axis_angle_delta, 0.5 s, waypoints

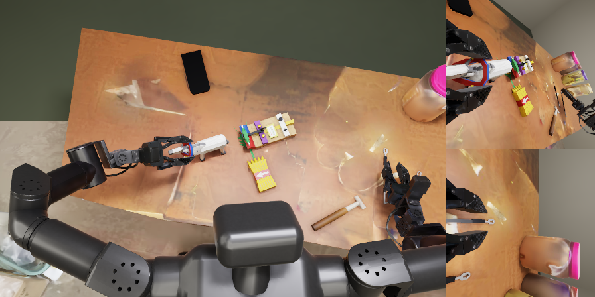R 370 -562 67, 86 -14 -50, -17 -99 0, 32. L 412 154 141, 27 -83 -49, -93 -10 -35, 49. Camera 13 58 1315, 32 -1 -95, -1 -100 1

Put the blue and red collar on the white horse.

right position: 0.0 0.0 0.0; gripper: 3.2
left position: -0.9 -0.1 -0.4; rotation: 0.27 -0.83 -0.50 21.3; gripper: 0.6
